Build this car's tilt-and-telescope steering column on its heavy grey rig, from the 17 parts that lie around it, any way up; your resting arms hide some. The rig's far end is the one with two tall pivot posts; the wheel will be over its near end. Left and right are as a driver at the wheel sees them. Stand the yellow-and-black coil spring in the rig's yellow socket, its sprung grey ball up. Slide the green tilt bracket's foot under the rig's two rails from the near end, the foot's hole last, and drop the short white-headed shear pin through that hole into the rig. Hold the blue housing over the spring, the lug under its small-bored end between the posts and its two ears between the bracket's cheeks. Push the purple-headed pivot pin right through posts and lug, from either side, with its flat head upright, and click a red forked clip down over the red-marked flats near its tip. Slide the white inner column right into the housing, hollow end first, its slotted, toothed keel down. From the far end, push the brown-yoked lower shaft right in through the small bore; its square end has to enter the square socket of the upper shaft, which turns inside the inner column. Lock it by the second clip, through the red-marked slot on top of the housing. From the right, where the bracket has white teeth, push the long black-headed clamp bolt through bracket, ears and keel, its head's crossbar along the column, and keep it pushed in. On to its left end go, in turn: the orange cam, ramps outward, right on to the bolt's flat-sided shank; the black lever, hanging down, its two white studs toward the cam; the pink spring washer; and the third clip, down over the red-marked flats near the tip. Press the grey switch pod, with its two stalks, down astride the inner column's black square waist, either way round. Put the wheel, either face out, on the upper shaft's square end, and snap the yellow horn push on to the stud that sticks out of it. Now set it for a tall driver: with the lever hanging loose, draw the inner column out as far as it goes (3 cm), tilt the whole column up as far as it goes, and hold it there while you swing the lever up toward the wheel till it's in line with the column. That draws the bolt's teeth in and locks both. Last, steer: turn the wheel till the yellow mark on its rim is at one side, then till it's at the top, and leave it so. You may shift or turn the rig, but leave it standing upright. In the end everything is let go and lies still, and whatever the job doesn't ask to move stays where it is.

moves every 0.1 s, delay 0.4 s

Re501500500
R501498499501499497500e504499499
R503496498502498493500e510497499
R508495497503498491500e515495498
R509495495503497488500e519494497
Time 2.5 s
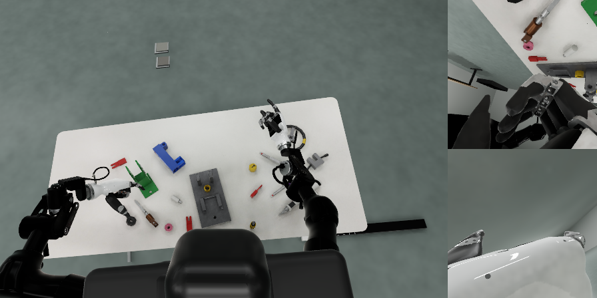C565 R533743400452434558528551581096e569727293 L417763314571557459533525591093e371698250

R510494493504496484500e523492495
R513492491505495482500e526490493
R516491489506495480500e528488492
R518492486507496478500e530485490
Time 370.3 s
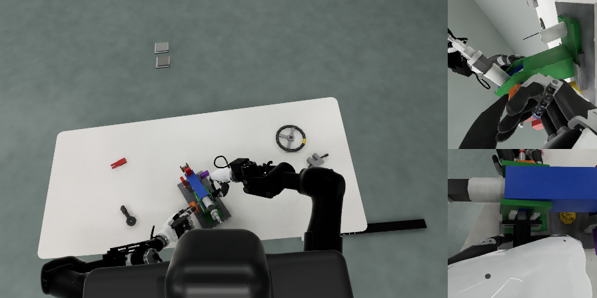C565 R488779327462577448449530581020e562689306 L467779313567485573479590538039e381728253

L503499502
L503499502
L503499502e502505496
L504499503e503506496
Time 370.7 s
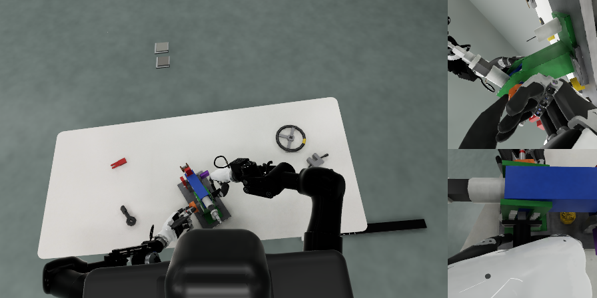C565 R488779327462577448449530581020e562689306 L467779313568484571476587543039e381729253

L503500501
L503500501
L503500502
L503500502
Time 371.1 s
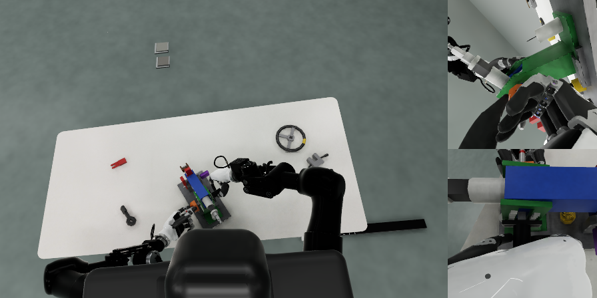C565 R488779327462577448449530581020e562689306 L468779314568484571476587543039e382730252

L502500501
L502500501
L503500502
L503500502
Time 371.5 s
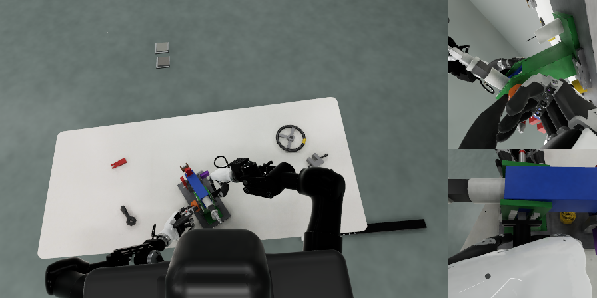C565 R488779327462577448449530581020e562689306 L469779315568483572476587543039e383731252

L503500502
L502500501
L502500501
L502500501
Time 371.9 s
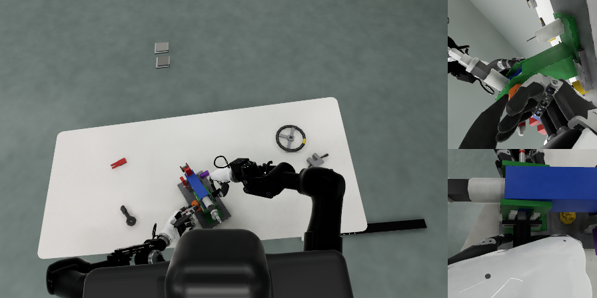C565 R488779327462577448449530581020e562689306 L469779315568483571476587543039e383731252

hold
hold
hold
L501500500500500500528
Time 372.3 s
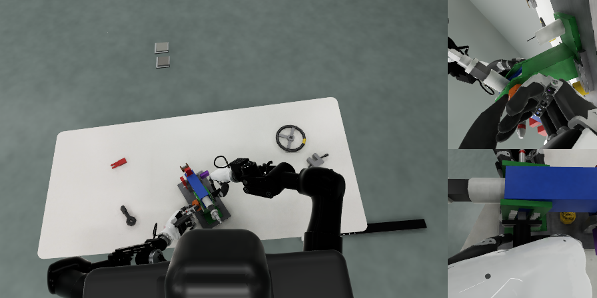C565 R488779327462577448449530581020e562689306 L470779315568483571476587543039e383732253

L500500500500500500528
L500500500500500500519
L500499500500500500506
hold
hold
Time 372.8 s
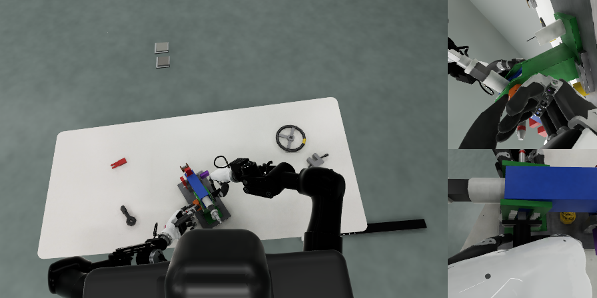C565 R488779327462577448449530581020e562689306 L470779315568484572476587543047e384732253

hold
L500500496
L499501492
L498502489
L498502490
L498502491
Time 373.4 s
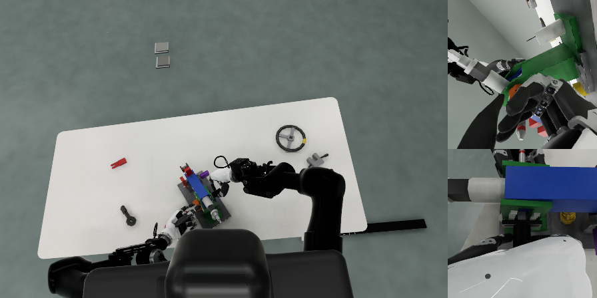C565 R488779327462577448449530581020e562689306 L470778315568483572476587543058e383732252

L498501495
L498501495500500500495
L499501494500500500495e499503490
L499501493e500503489
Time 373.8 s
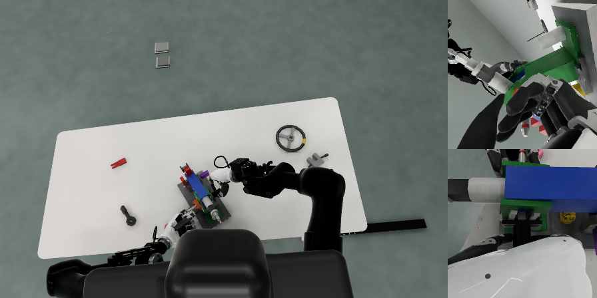C565 R488779327462577448449530581020e562689306 L470779311568483572476587543058e383732251

L499504492
L498503494
L499501495
L499500495
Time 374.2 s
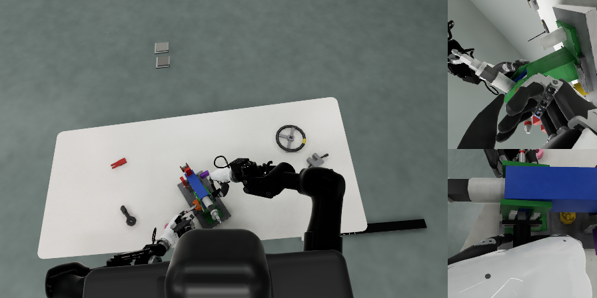C565 R488779327462577448449530581020e562689306 L469779310568483571476587544058e383732249

L499501495
L498501495
L499501495e500502490
L499501495e500503489
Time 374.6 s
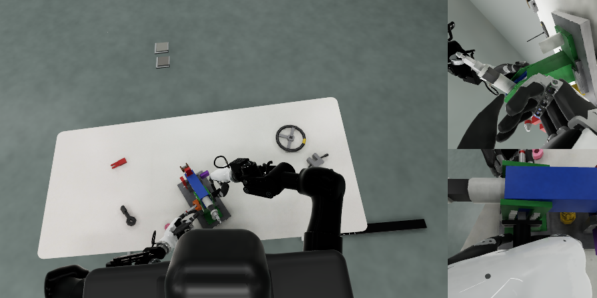C565 R488779327462577448449530581020e562689306 L469779308568483571476587543058e382733247

L500504492
L500502494
L499500495
L499500496
